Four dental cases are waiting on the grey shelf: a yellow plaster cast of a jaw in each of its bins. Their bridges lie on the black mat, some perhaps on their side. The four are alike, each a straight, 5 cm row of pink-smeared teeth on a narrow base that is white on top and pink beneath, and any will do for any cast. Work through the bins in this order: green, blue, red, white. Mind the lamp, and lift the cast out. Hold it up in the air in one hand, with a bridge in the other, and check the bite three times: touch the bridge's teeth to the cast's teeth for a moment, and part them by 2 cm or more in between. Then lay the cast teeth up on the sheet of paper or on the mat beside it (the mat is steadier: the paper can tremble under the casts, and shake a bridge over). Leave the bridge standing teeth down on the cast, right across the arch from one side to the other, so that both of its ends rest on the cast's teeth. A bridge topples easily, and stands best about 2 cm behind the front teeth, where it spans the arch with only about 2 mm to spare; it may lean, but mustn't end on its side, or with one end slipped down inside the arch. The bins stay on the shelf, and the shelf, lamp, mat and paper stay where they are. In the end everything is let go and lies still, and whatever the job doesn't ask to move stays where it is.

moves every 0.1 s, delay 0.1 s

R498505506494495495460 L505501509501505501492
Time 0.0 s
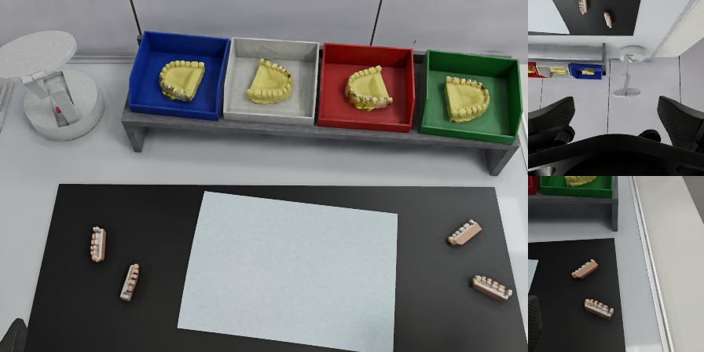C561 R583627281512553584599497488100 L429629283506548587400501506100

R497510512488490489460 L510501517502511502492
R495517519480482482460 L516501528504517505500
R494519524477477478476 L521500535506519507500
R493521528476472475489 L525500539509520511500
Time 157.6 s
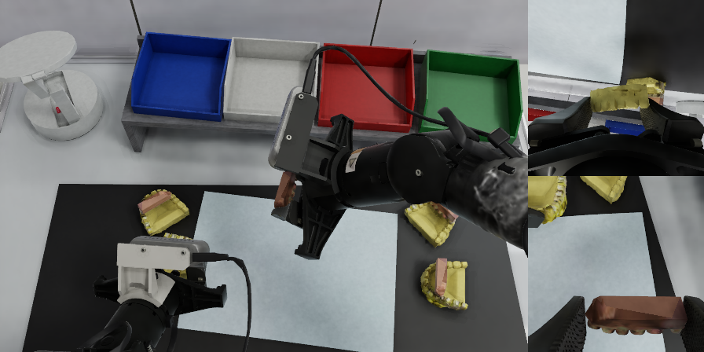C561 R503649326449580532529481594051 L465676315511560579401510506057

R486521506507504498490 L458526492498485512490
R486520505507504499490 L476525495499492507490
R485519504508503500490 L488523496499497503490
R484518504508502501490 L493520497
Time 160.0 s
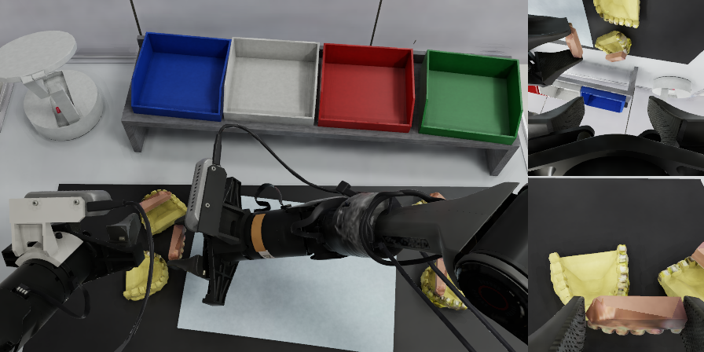C561 R467672317416554511508493599051 L449651321525557578403520516076

R488505485493488505490 L494470499508521509500
R490504487493489505490 L495473497507519509500
R495503491495493503490 L499484497504513506500
R498502495497496502490 L503494496501508503500
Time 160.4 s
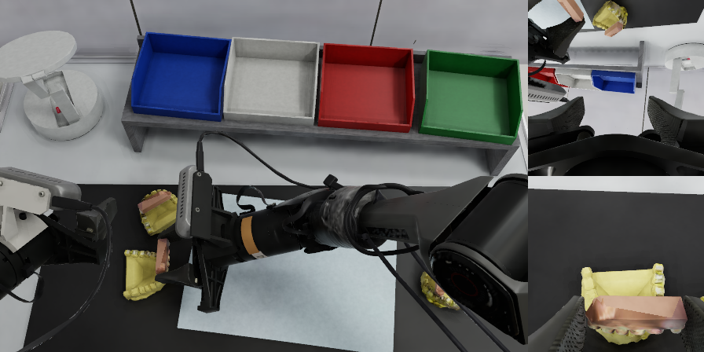C561 R463673314414551498497499600051 L446641322534553578407509535076

R501501498498498502490 L504501496499504501500
R501501499 L503502497
R501501499 L503502498
R501502499 L503501498
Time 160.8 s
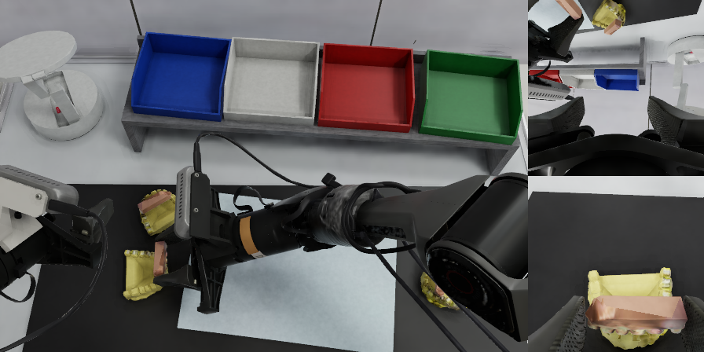C561 R463673313414550497496500600051 L446641322535553577407507537076

R501502499 L503501498
R501502499 L504502498
L504502498
L503501498
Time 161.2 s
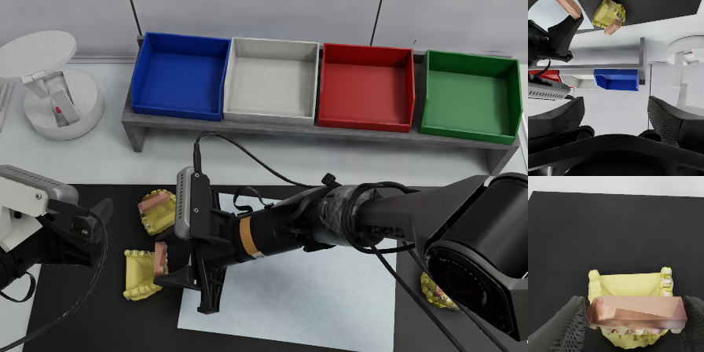C561 R463673313413550497496500600051 L446641322535553577407507537076

L504502498
L504502498
L504502498
L504502498
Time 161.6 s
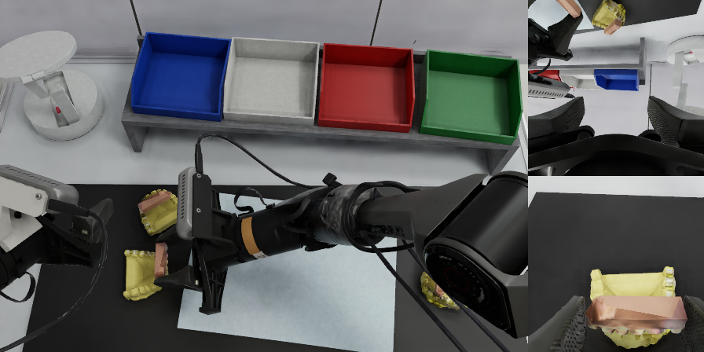C561 R463674313413549496495501600051 L446641322535553577407507537076

L504502498
R494504500500499500490 L504502498
R487508500500497500490 L504502498
R483510500500496500490 L504502498
R483510498500496500490 L504501498
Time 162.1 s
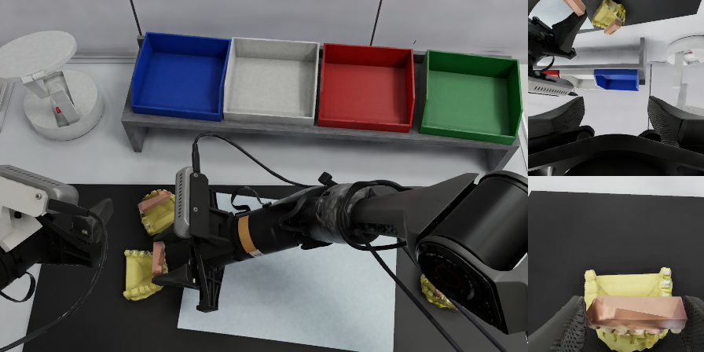C561 R460676315413549495494500600051 L446641322535553577407507537076

R486507495500496500490 L504502498
R490504494500496500490 L504502498
R494503495 L504502498
R496504496 L504502498
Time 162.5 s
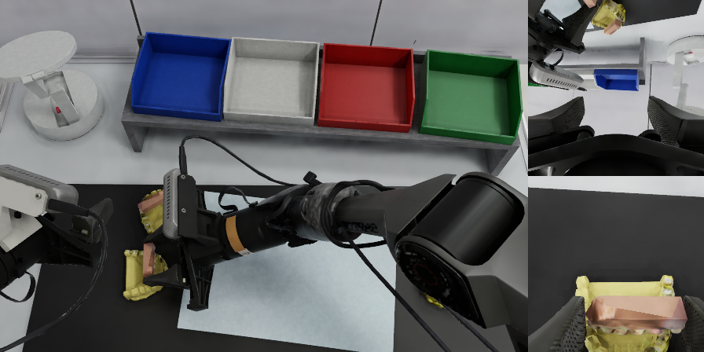C561 R457678315413549492492500600051 L446641322535553577407507537076

R497504496 L504502498
R497503496 L503502498
R498501497 L502501499
R497499497 L502501499
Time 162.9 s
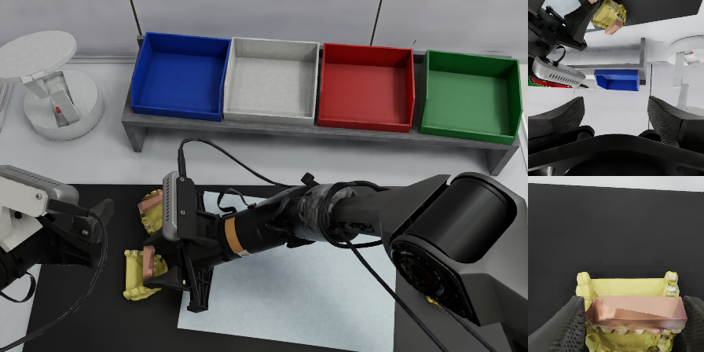C561 R457680314413549492491501600051 L446641321536553577408508538076

R497499497
R498499497
R498499497
R498499497
R498499497
R498499497
R498499497
R498499497
R498499498
R499499498
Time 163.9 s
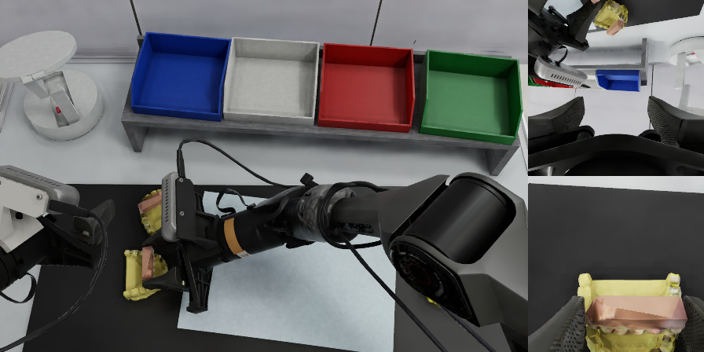C561 R457680314413549491491501600051 L446641321536553577408508538076

R499500500
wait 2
R500501499
R499502498
R499502499500500500530
R500502499499500500530
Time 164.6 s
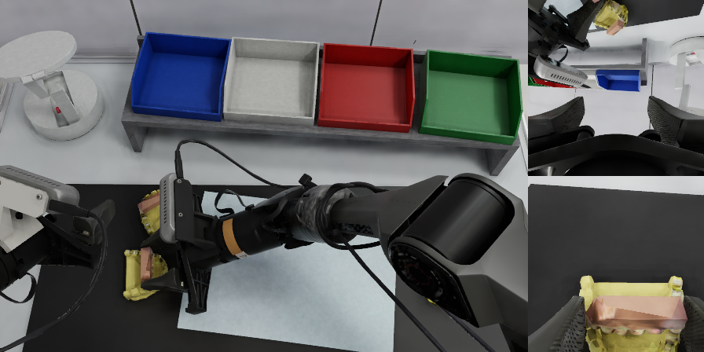C561 R457680313413549491490500599060 L446641321536553577408508538076

R500501500499501500520
hold
hold
hold
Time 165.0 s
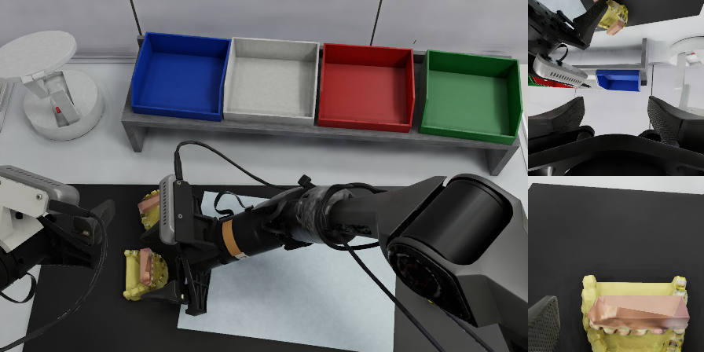C561 R456680313413549491490501599080 L446641321536553577408508538076

hold
hold
hold
R502493500
R503485500
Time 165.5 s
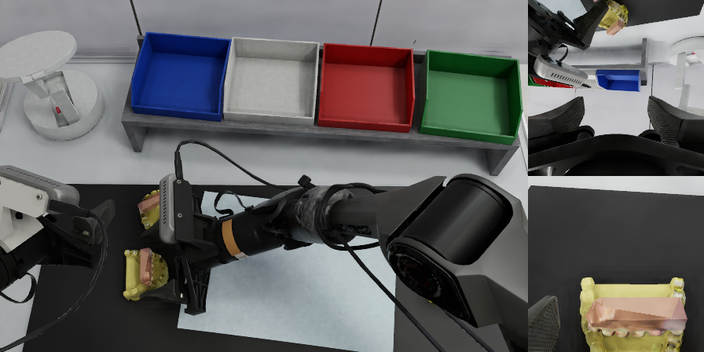C561 R456680313413548491490501600080 L446641321536553577408508538076

R504473500
R505465500
R517469507503504497500
R528475514506508496500
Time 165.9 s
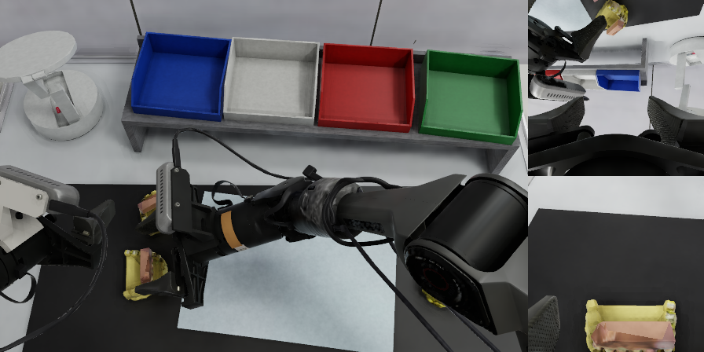C561 R457669313412547492491501600080 L446641321536553577408508538076

R542484523509513494500
R550488531511517493500
R558489537513520492500
R562489538513522491500
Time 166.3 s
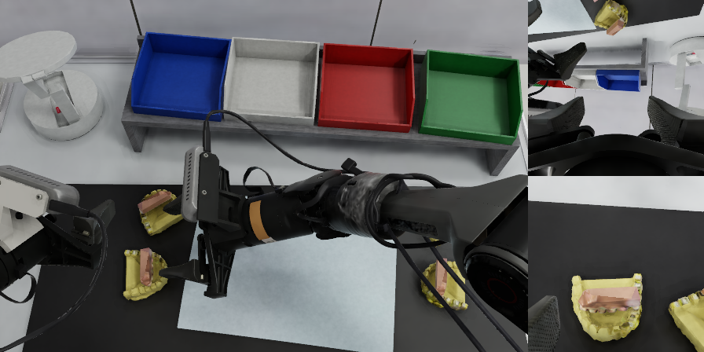C561 R470664320415553509505491599080 L446641321536553577408508538076

R567490537513523490500
R571491537512524489500
R574491535511525488500
R577491534510526488500
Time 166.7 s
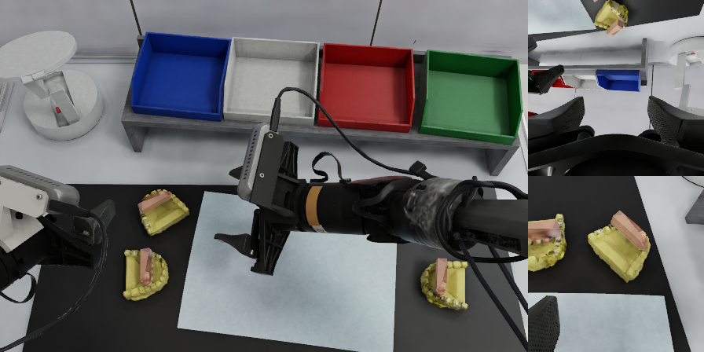C561 R491660330427558537527475593080 L446641321536553577408508538076

R579491531508527488500
R581491529505527488500
R582490526503527489500
R582489523501527490500
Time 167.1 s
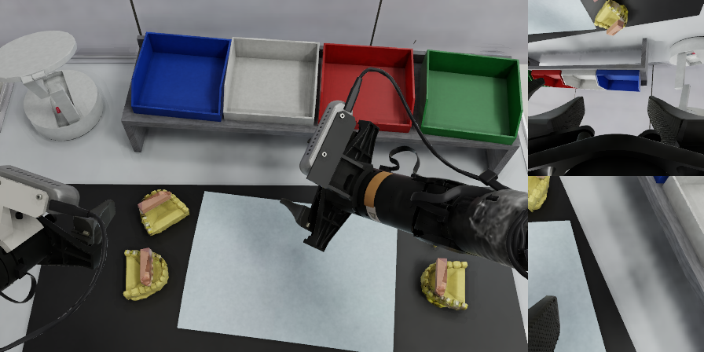C561 R516656340449562560549464580080 L446641321536553577408508538076

R581489519499527492500
R581489516497527494500
R579489512496527497500
R577488509495526498500
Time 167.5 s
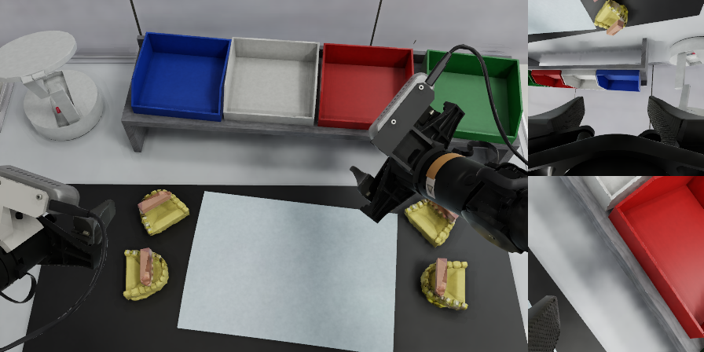C561 R541652347472565571567461562080 L446641321536553577408508538076

R572488506495524500500
R568487505495522502500
R558486505497519503500
R549485504498516504500
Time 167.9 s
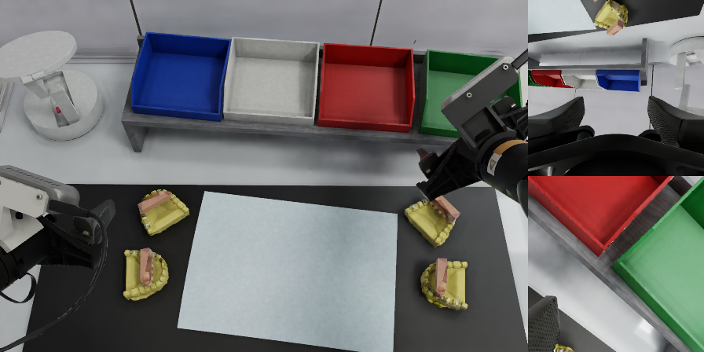C561 R562648348490569572582465545080 L446641321536553577408508538076

R530489502499510503500
R516493501500505501500
R507495500
R505496500
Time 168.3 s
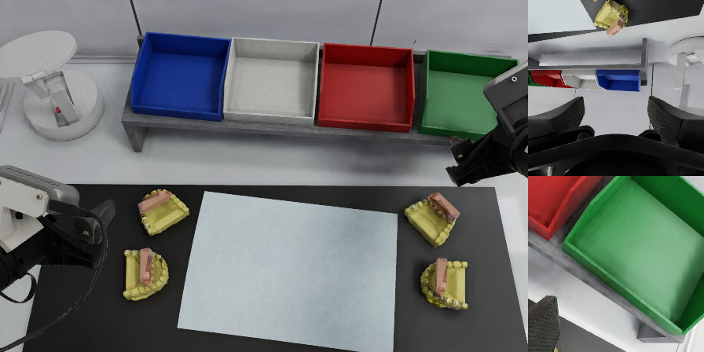C561 R569647349494569572586467538080 L446641321536553577408508538076

R505496500
R505496500
R504496500
R504496500
R504496500
R504496500
R504496500
R504497500
R503498501
hold
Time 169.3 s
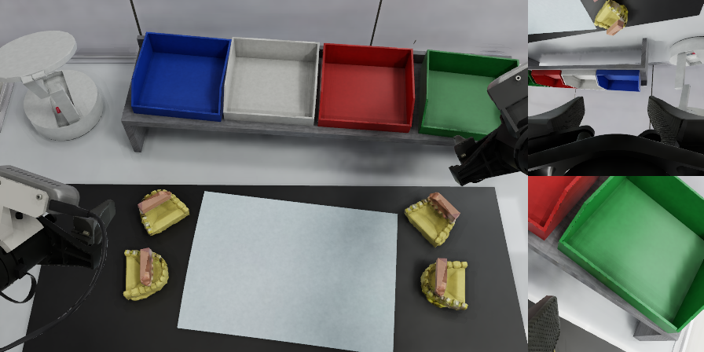C561 R570646349495569572587467538080 L446641321536553577408508538076

hold
hold
hold
hold
